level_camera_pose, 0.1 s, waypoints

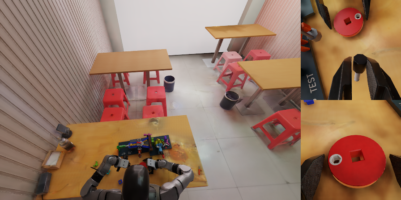R -88 1071 277, -91 42 3, 3 0 100, 80. L -186 998 267, 62 78 1, -21 18 -96, 15. Camera 1085, -2 74 67, 100 3 0
R478768319409542503503500600080 L453749317562578501479518404015

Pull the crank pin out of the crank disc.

R478767319424565510514501599080 L437757317510599504446509416000
